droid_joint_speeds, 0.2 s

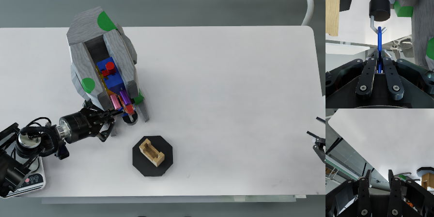R joints 84 -85 -27 93 -125 -8 29, 362 -376 268, 55 39 -74, -80 50 -33, 39. L joints -41 43 -17 -75 -59 -7 28, 416 155 174, 45 -75 -49, 86 52 0, 8. Camera 141 18 1183, 28 1 -96, 2 -100 0

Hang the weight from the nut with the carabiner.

[0.00, 0.00, 0.00, 0.00, 0.00, 0.00, 0.00, 0.54, 0.00, -0.01, 0.01, 0.01, 0.00, 0.00, 0.00, 1.00]
